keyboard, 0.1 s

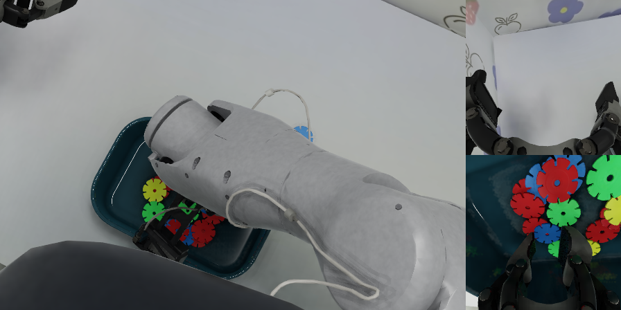R -33 1019 124, 3 99 -14, -75 12 65, 30. L -236 794 380, 48 58 66, 80 3 -60, 121. Camera 1037, 0 98 18, 100 0 0

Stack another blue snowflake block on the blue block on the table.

R> d1 r8 s1 x6
